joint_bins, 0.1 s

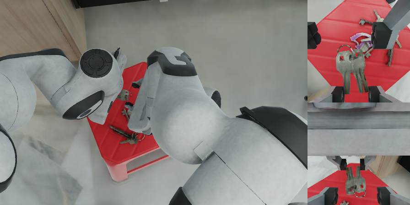R joints 49 40 -15 -125 137 137 -111, 452 78 135, 33 69 -64, 90 -43 0, 48. L joints 27 43 -31 -130 62 157 104, 471 139 119, 0 0 -100, -90 43 0, 28. Camera 210 48 1157, 20 -3 -98, -13 -99 0

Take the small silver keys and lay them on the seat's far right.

128 129 128 129 128 128 129 162 128 128 128 128 128 128 128 69
